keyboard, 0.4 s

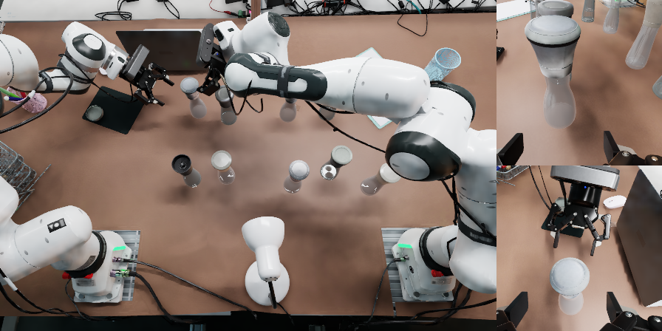R -172 814 569, -67 73 10, 12 -3 99, 89. L -313 937 588, 73 63 -26, -30 -5 -95, 89. Camera 1044, -2 95 32, 100 2 0

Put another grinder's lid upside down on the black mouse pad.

R> a2 f3 w1 k1 L> d8 f4 s2 k1 l1 x1
